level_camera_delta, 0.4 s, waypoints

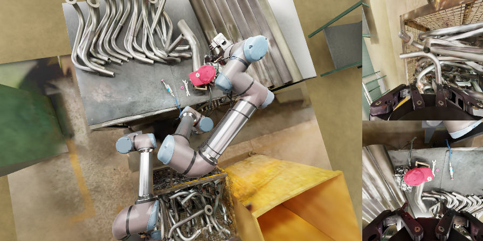R 257 576 410, -9 87 48, -98 1 -21, 87. L 38 992 -998, 43 79 -43, -17 54 82, 47. Camera 992, 11 99 8, 99 -11 0

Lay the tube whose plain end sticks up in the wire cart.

R500500500500500500501 L304425480508533495500
